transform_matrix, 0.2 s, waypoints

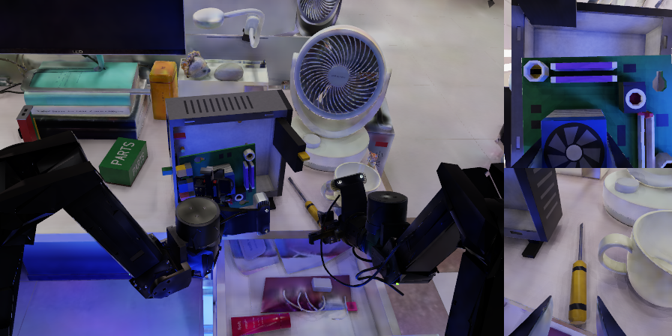R 422 -169 52, 80 43 -42, 48 -88 0, 33. L 367 43 151, 100 -6 -5, -6 -7 -100, 44. Camera -246 -40 699, 77 4 -64, 9 -99 5
right matrix: 0.366 0.475 0.800 0.422 0.198 -0.880 0.432 -0.169 0.909 0.001 -0.416 0.052; gripper: 0.033
left matrix: -0.055 -0.058 0.997 0.367 -0.996 -0.073 -0.059 0.043 0.076 -0.996 -0.054 0.151; gripper: 0.044

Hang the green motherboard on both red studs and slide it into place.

right matrix: 0.365 0.475 0.800 0.422 0.199 -0.880 0.431 -0.169 0.909 0.002 -0.416 0.052; gripper: 0.034
left matrix: -0.092 -0.007 0.996 0.380 -0.995 -0.030 -0.092 0.030 0.030 -1.000 -0.005 0.164; gripper: 0.000
